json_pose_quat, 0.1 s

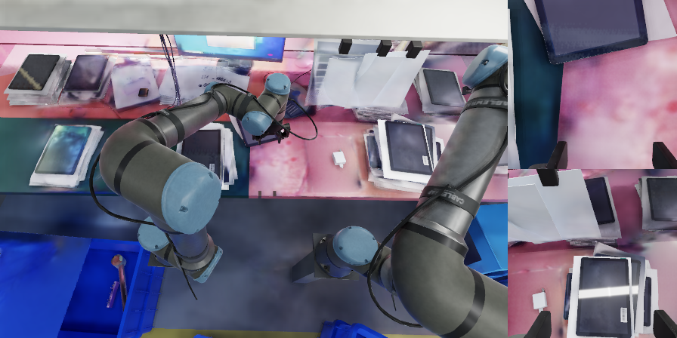R 358 -571 1284, 50 -1 -86, -2 -100 0, 88. L 400 -32 919, 1 0 -100, 16 -99 0, 75. Camera -178 13 1790, 46 1 -89, 6 -100 2
{"right": {"position": [0.358, -0.571, 1.284], "rotation": [0.003, 0.965, -0.011, 0.262], "gripper": 0.088}, "left": {"position": [0.400, -0.032, 0.919], "rotation": [0.001, -0.997, -0.082, -0.004], "gripper": 0.075}}

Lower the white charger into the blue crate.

{"left": {"position": [0.408, -0.125, 0.918], "rotation": [0.001, -0.996, -0.090, -0.001]}}
